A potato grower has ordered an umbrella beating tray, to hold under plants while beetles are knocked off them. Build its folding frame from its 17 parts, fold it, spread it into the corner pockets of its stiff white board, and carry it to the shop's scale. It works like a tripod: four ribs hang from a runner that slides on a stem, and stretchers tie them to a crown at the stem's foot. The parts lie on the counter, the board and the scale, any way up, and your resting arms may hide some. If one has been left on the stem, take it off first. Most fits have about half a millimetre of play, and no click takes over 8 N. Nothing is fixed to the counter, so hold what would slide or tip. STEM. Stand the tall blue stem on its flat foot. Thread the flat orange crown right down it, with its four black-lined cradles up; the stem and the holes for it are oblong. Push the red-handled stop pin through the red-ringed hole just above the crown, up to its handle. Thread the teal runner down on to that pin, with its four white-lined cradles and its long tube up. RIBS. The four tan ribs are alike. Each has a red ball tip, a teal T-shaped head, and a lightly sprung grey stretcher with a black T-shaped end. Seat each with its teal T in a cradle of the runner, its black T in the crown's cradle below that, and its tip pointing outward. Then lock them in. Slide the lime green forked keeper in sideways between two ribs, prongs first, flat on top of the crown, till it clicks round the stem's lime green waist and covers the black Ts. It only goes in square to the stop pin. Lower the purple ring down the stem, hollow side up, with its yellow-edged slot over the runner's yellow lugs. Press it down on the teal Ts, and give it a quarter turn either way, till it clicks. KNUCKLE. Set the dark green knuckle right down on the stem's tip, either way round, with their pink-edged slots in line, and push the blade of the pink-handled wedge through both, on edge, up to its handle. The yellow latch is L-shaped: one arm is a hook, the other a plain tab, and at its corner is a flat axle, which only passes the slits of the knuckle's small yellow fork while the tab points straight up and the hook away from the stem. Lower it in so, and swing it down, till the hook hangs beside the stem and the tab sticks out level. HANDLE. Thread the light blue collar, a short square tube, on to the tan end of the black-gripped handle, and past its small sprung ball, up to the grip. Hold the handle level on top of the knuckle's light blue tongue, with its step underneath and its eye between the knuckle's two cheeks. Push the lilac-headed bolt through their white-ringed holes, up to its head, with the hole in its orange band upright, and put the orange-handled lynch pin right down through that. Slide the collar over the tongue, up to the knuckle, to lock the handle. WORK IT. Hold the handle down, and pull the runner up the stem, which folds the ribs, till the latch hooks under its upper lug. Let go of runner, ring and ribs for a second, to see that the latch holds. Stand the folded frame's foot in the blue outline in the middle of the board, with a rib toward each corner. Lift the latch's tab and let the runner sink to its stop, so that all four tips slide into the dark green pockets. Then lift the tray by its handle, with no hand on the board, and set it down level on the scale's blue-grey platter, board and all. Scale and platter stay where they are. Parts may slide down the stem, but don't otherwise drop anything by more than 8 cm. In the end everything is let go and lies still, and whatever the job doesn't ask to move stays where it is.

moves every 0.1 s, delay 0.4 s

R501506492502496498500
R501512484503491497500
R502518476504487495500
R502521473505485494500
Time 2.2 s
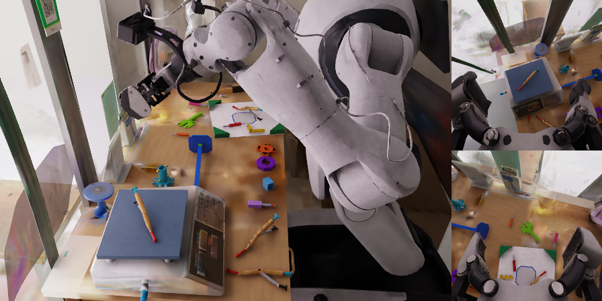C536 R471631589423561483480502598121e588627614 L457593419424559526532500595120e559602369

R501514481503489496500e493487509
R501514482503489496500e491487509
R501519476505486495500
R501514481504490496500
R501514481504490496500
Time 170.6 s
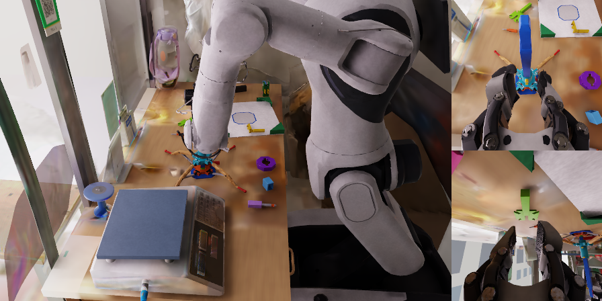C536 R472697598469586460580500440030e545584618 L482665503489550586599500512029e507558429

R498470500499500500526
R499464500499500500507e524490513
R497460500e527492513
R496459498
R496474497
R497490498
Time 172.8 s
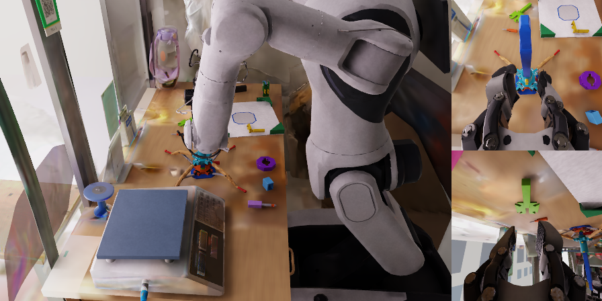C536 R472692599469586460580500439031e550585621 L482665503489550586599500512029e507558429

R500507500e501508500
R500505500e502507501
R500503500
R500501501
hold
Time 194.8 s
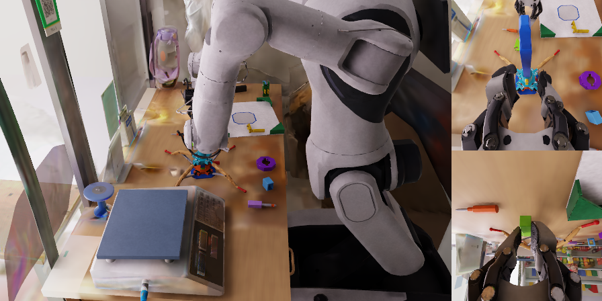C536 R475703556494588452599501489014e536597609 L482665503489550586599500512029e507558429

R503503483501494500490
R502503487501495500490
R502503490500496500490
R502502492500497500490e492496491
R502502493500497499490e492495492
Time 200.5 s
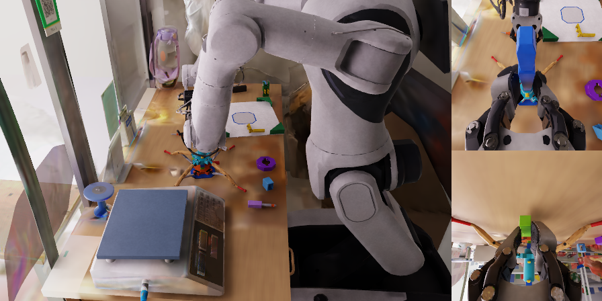C536 R476706538502590457600502509014e526597597 L481670511489549586599500512015e505564434

R507496475496499499490 L502503498
R507496474496499499490 L502503498
R508495471496498499490e494499491 L503504498
R508495469495498498490 L503504499
R509494469495498498490 L504504499
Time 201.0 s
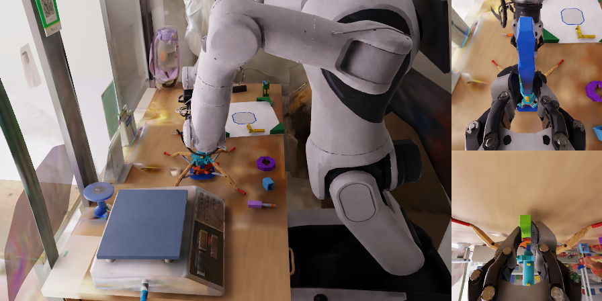C536 R476706535502590457600502509014e525597596 L480670512489548587599501513015e505564434

R510493467494498498490 L504504500
R510493465494498499490 L504504500
R510493464493498499490 L505504500
R511492462493497498490 L505504501
R511492462493497498490 L505504501
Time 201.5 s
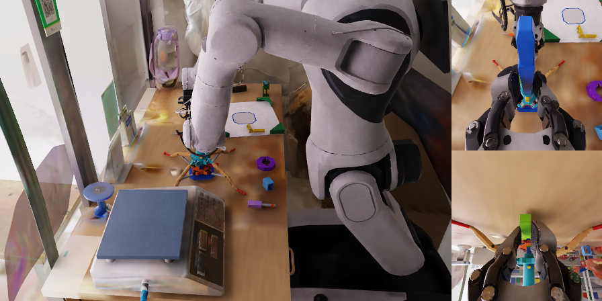C536 R476707534501591459600502508014e524597594 L480670511488549587599501513015e505564434

R511492463493498498490 L506504502
R511492465493498498490 L506504502
R511492465492497498490 L507505502
R512491466492497498490 L507505502
R511491466492497497490 L507505502
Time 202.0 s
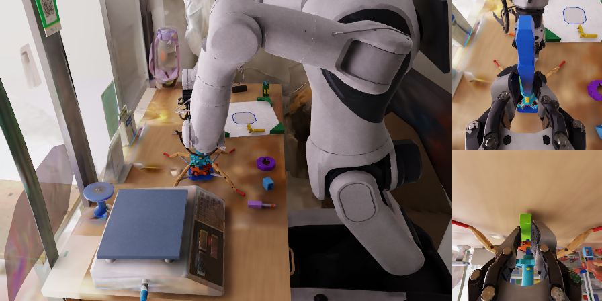C536 R476707533500592460600503508014e523597594 L479669511488549586599502513015e505563434

R511491466492497497490 L507505502
R511491466492498498490 L507505502
R511491467492498498490 L507505502
R512490467492498498490 L507505502
R512490467492498498490 L507505502
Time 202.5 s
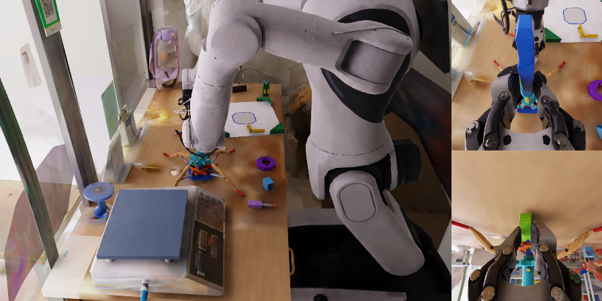C536 R476708532500592460600503508014e523597593 L479669511488549586599502513015e505563434

R512490467493497497490 L507505502
R512490468493497497490 L507506502
R511491468492497498490 L507506502
R511491468492498498490 L507506502
R511491468492498498490 L507506502
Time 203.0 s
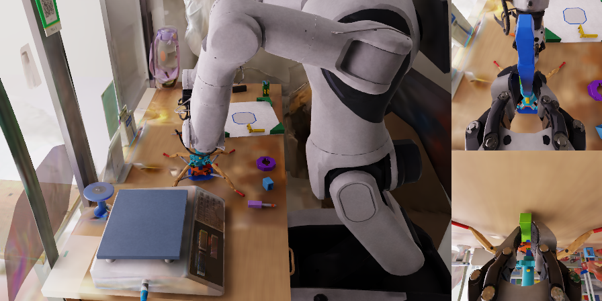C536 R476708532500592460600503508014e523597593 L479669510487549586599502513015e505563434

R511491468492498497490 L507506502
R512490468492498497490 L507506502
R511490468492497498490 L507506502
R511490468493497498490 L507506502
R511490468493497498490 L507506502
R500500500500500500490 L507506502
L507506502
R501499501 L507506502
L507505501
R501499498 L507505500
R500498497 L506505500
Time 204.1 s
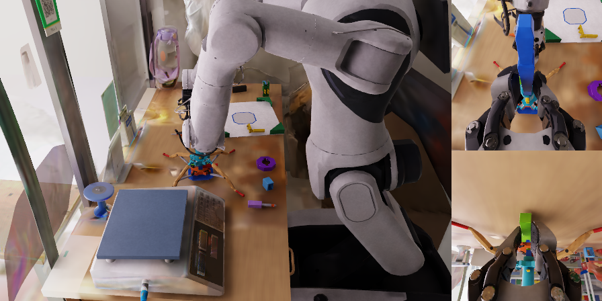C536 R476708532500592460600503508014e523597593 L479669511487548587599502513015e505563434

R500498497 L506505500
R502496498 L506505499
R504494499498498500490 L506505499
R505492499498497501490 L506504499
R506491499498497501490 L506504499
R505494498 L505504499
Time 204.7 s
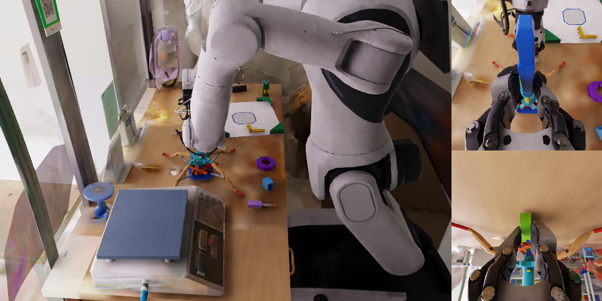C536 R476708533500592460600503508014e523597594 L479669511488548587599502513015e505564434

R502498501 L504503499
L504503499
L504503499
L504503499
L504503499
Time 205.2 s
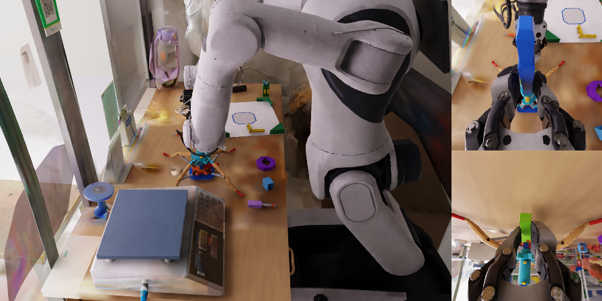C536 R478704532501590457599504511014e524595596 L480670511488549587599501513015e505564434

L504503499
L504503499
L504503499
L504503499
L504503499
L504503499
L504503499
R499500497 L504503499
R499501494 L504503499
R499501493 L504503499
R499501493500500501490 L504503499
R498501493 L504503499
R499500491500500501490 L504503499
R500500494 L504503499
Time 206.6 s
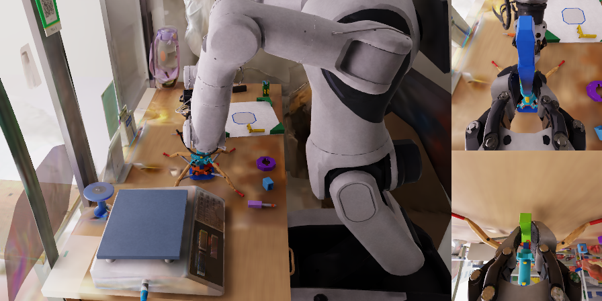C536 R477705532501591458599504512014e524595595 L480670511488549587599501513015e505564434

R501500497 L504503499
L504503499
L504503499
L504503499
L504503499
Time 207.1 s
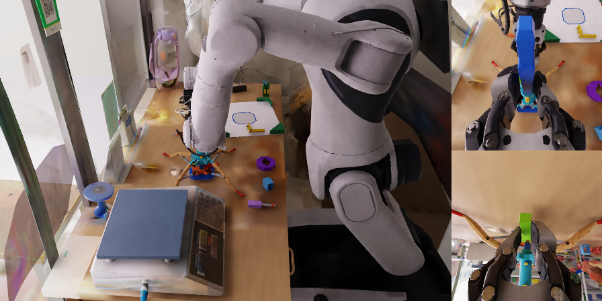C536 R477705530499591459599506512014e523595594 L480670511488549587599501513015e505564434

L504503499
L504503499
L504503499
L504503499
L504503499
L504503499
L504503499
L504503499
R500498504505501500490 L504503499
R500495508509503500490 L504503499
R499496507506501501490 L504503499
R500499504 L504503499
R500500502 L504503499
R500500502 L504503499
R500500502 L504503499
L504503499
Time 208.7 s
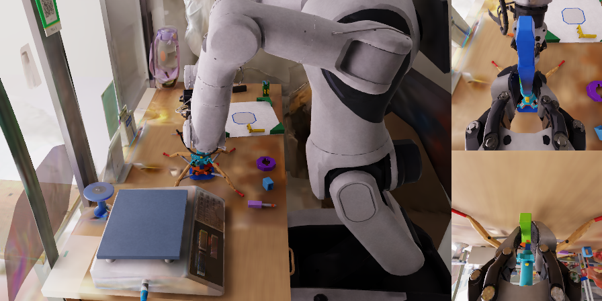C536 R477704531498594465599505509014e523593594 L480670511488549587599501513015e505564434

L504503499
L504503499
L504503499
L504503499
L504503499
L504503499
L504503499
R500500497 L504503499
R501500494501501500490 L504503499
R501501492 L504503499
R501500491 L504503499
R502501491 L504503499
R502501491 L504503499
R503501490 L504503499
R503501489 L504503499
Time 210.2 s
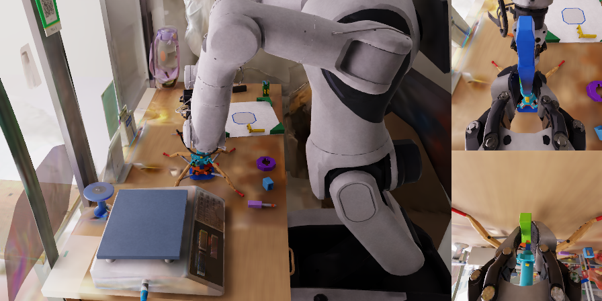C536 R477703530497594467599506509014e522593593 L480670511488549587599501513015e505564434

R503500487 L504503499
R504499484 L504503499
R504499481497500499490 L504503499
R505498479496499499490 L504503499
R505497478496499499490 L504503499
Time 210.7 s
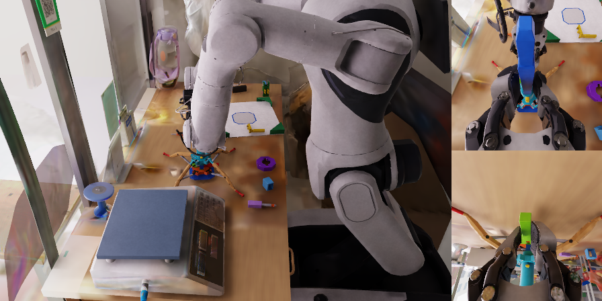C536 R477704528497595468599506509014e522593592 L480670511488549587599501513015e505564434

R505496476496499499490 L504503499
R506495474496499499490 L504503499
R506495472495499499490 L504503499
R506494473494499499490 L504503500
R506494474494499499490 L505503500
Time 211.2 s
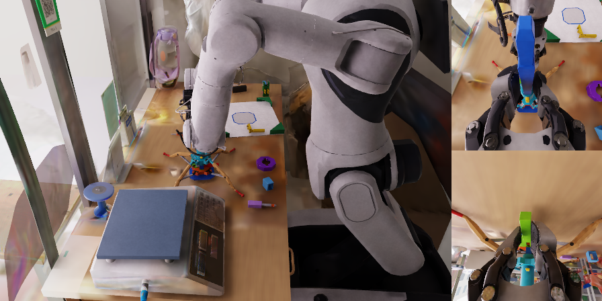C536 R477705528497595470599506509014e521594591 L480670511488549587599501513015e505564434

R507494475494499499490 L505503500
R507493475494499499490 L505503500
R507493475494499498490 L505503500
R507493475494499498490 L505503501
R506493475494499499490 L505503501
R506493475494499499490 L505503501
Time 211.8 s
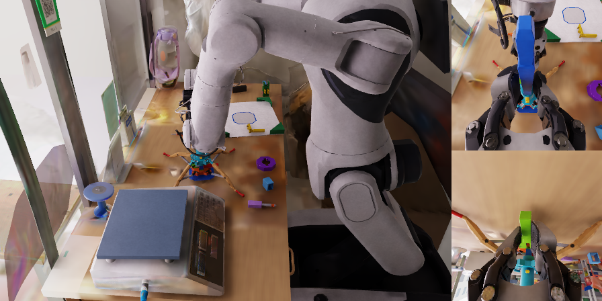C536 R476706527496596471599506508014e521594590 L480670511488549586599501513015e505564434

R507493475494499499490 L505503501
R507493475494499499490 L505503501
R506493475494499498490 L505503501
R506493475494499498490 L505503501
R506493475494498499490 L505503501
R500500500500500500490 L505503501
L505503501
R500499502 L505503501
L505503500
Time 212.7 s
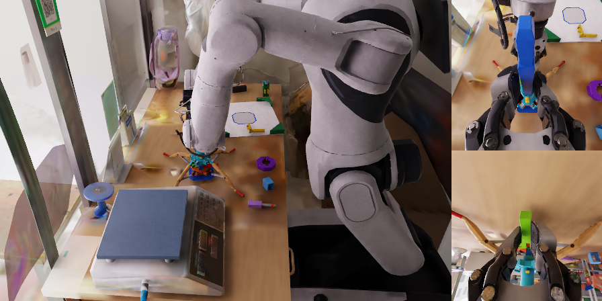C536 R476706527496596471600506508014e521594590 L480670511488549586599501513015e505564434

L505503500
L504503499
L504503499
R500500502 L504503499
R500500505 L503503499
R499500505 L503503499
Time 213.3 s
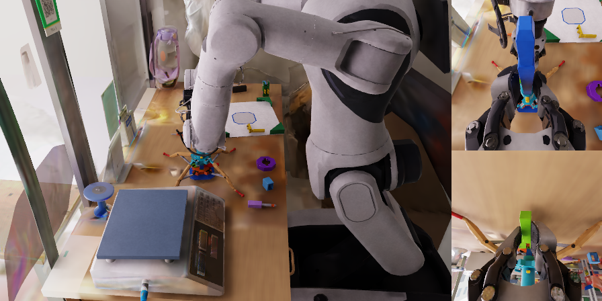C536 R477706528497596471600506508014e521594590 L480670511488549587599501513015e505564434

R500498505 L504503499
R500496505 L504503499
R501494505501499501490 L503503499
R502493504 L503503499
R501496502 L504503499
L504503499
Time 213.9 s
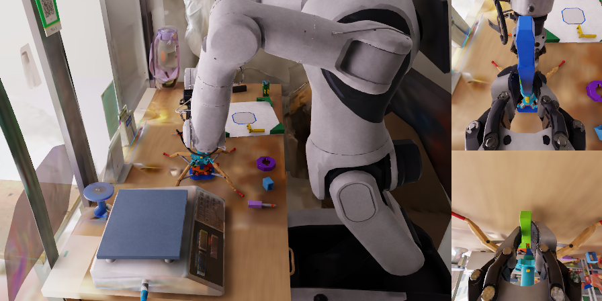C536 R477705530497596471600506508014e521593592 L480670511488549587599501513015e505564434

L503503499
L503503499
L504503499
L504503499
L503503499
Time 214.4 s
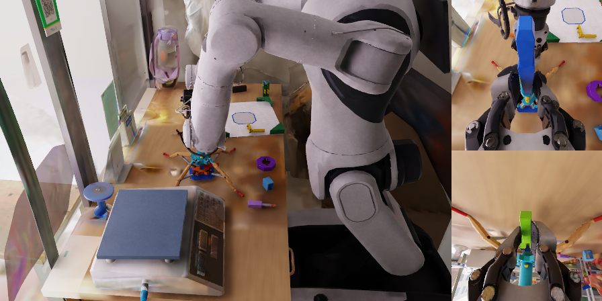C536 R477703531496596471599507509014e522592593 L480670511488549587599501513015e505564434

L503503499
L504503499
L504503499
L503503499
L503503499
L504503499
R501500498500499499490 L504503499
R501500496 L503503499
R500500494 L503503499
R501501494 L504503499
R501500493 L503503499
R501500492 L503503499
R501500490 L503503499
R502500489 L503503499
R502499486 L503503499
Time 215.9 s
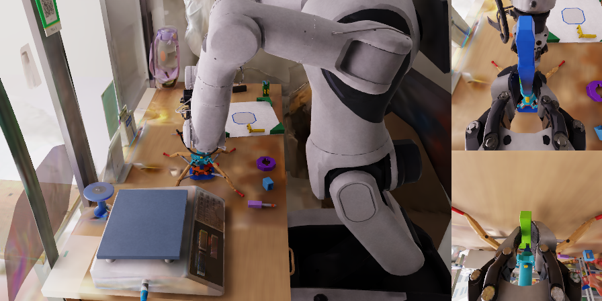C536 R477703529497596472599506510014e521592592 L480670511488549587599501513015e505564434

R503498483 L504503499
R504498480 L504503499
R504497478497499500490 L503503499
R504496477496498500490 L503503499
R505495475495498499490 L504503499
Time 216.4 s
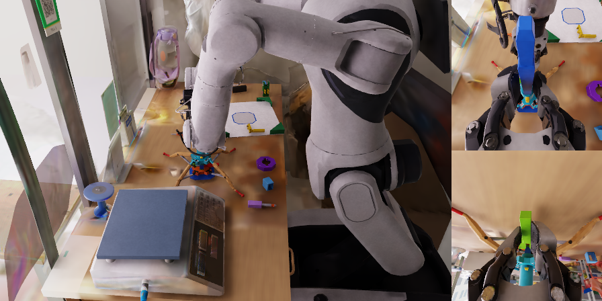C536 R477704528497597474599506509014e521592590 L480670511488549587599501513015e505564434

R505495474495499499490 L504503499
R506494472495499499490 L504503499
R506494473495498499490 L505503500
R506493473494498499490 L505503500
R506493474494498499490 L505503500
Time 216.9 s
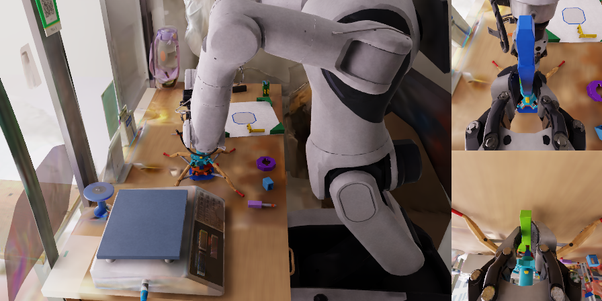C536 R477705528496597477599506509014e520593589 L480670511488549587599501513015e505564434

R506493474494498499490 L505503501
R506493474494498499490 L505503501
R506493474494499499490 L505503501
R506493474494499499490e500504499 L505503501
R506493474493498499490 L505503501
R506492474493498499490 L505503501
R506492474493498499490 L505503501
R506492474493498499490 L505503501
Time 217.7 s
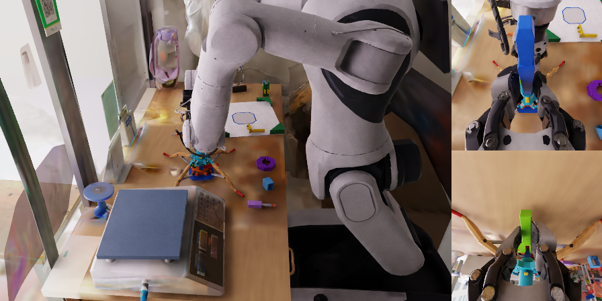C536 R477705527496597478599506509014e520593588 L480670511488549586599501513015e505564434

R506492474493498499490 L505503501
R506492474494498499490 L505503501
R500500500500500500490 L505503501
L505503501
R500499502 L505503501
L505503501
L505503500
L504503499
L504503499
R499500502 L504503499
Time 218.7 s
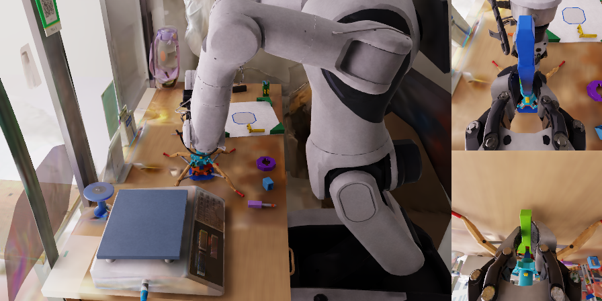C536 R477706528496597478599506509014e520594589 L480670511488549586599501513015e505564434

R499501504 L504503499
R499501505 L504503499
R500499505505500500490 L504503499
R500498504509500501490 L504503499
R501495500510500501490 L504503499
R502495501511500501490 L504503499
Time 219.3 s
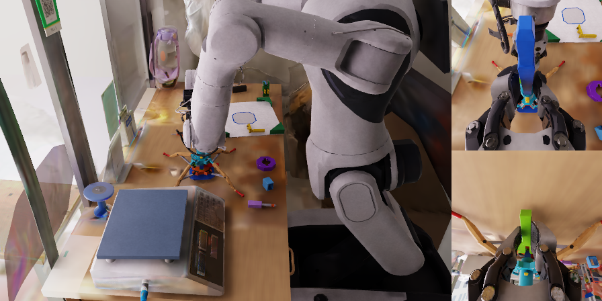C536 R477706529496597477599507509014e520594589 L480670511488549587599501513015e505564434

R501497500507500501490 L504503499
L504503499
R501501502 L504503499
L504503499
L504503499
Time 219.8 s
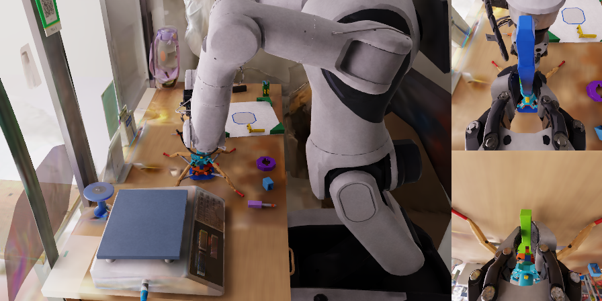C536 R477704530494599492599507510014e518591585 L480670511488549587599501513015e505564434

L504503499
L504503499
L504503499
L504503499
L504503499
L504503499
L504503499
L504503499
R500501498 L504503499
R500501496500499499490 L504503499
R500501494 L504503499
R501501492 L504503499
R502501491 L504503499
R502501491 L504503499
R502501490 L504503499
R503500487 L504503499
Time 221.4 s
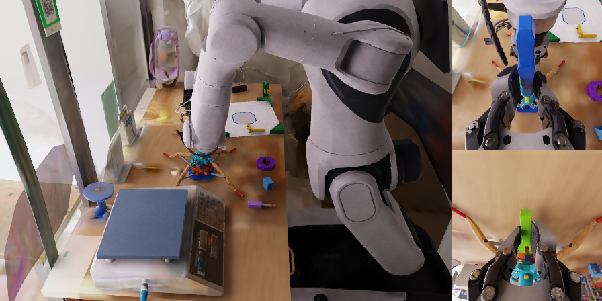C536 R477704529495600493599506511014e517591584 L480670511488549587599501513015e505564434

R503500483 L504503499
R503500480 L504503499
R504499477496500500490e500509496 L504503499
R504498475496500500490e500509497 L504503499
R505498474495499499490 L504503499
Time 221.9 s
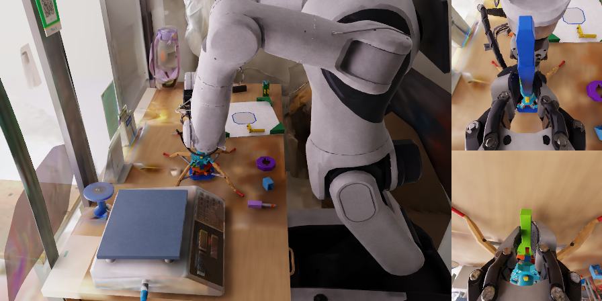C536 R477704528495600496599506510014e517592582 L480670511488549587599501513015e505564434

R505497472494499499490 L504503499
R505497471494499499490 L504503500
R505496469494498499490 L505503500
R506496470494498499490 L505503500
R506495470494499499490 L505503501
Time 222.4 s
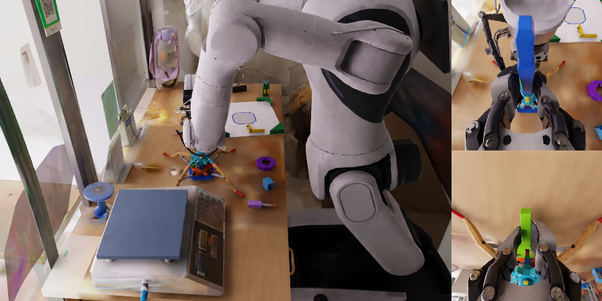C536 R477705528494600498599506510014e517594581 L480670511488549586599501513015e505564434

R506495471493499499490 L506503501
R506495471493499499490 L506503501
R506495471493498499490 L505503501
R506495471493498499490 L505503501
R506495471493498499490 L506503501
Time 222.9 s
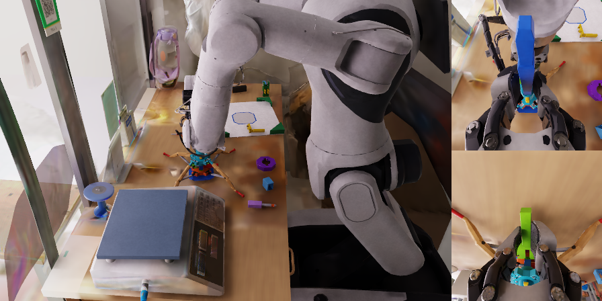C536 R477706528494600500599506510014e517594580 L479670511488549586599502513015e505564434

R506495471493498499490 L506503501
R506495471493498499490 L506503501
R506495471493498499490 L506503501
R506495471493498499490 L506503501
R506495471493498499490 L506503501
R506495471493498499490 L506503501
R500500500500500500490 L506503501
L506503501
R500499502 L506503501
L506503501
L505503500
R499499498 L504503499
R499500498 L504503499
R499500501 L504503499
R500501504 L504503499
R500501506 L504503499
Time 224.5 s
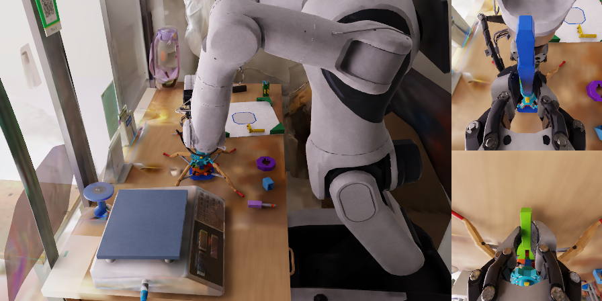C536 R477706528494600499599506509014e517594581 L480670511488549587599501513015e505564434

R501499507501500501490 L504503499
R501496508502499501490 L504503499
R501497505 L504503499
R500499503 L504503499
L504503499
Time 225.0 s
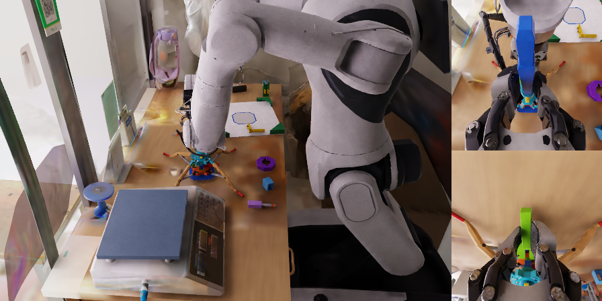C536 R477706530494600499599506510014e517594582 L480670511488549587599501513015e505564434

L504503499
L504503499
L504503499
L504503499
L504503499
L504503499
L504503499
L504503499
L504503499
L504503499
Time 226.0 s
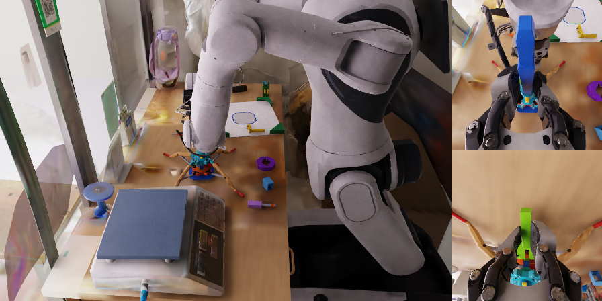C536 R477705531493600500599506511013e517593583 L480670511488549587599501513015e505564434

R499500505 L504503499
R499500510 L504503499
R499500512 L504503499
R499500511 L504503499
R498500514 L504503499
R498500516 L504503499
R499500515 L504503499
R500500512 L504503499
R500500509 L503503499
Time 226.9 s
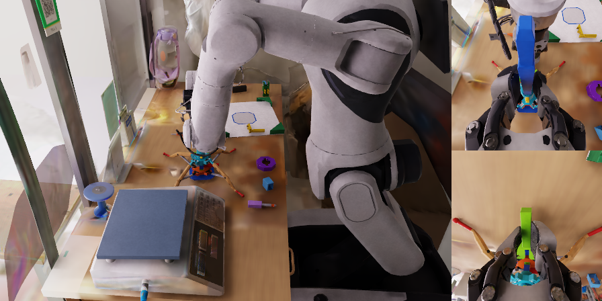C536 R476705537493600501599507511013e518592586 L480670511488549587599501513015e505564434

R499500507 L503503499500500499490
R499500506 L504503499
R499500506 L504503499501500499490
R499500506e504503506 L503503499
R499500505e504504506 L503503499
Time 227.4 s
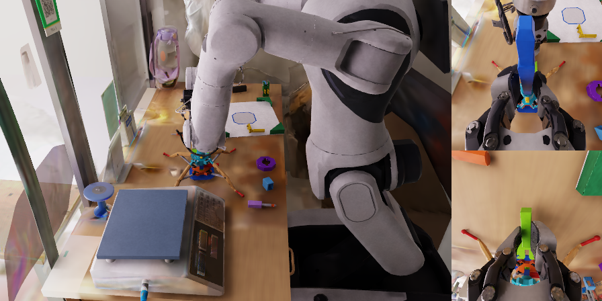C536 R476705543493600501599507511013e520591590 L480670511488549587599501513015e505564434

L503503499502500500490
L503503499503499500490
L502504498503499499490
L502504498503500499490
L502504498503500499490
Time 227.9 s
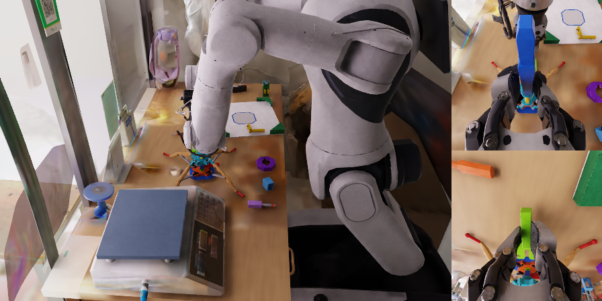C536 R475705546493600501599507511013e521592592 L480670512488547587599501513015e505565434

L502504498503499500490
L502504498
L502505497
L502505497
L502505497
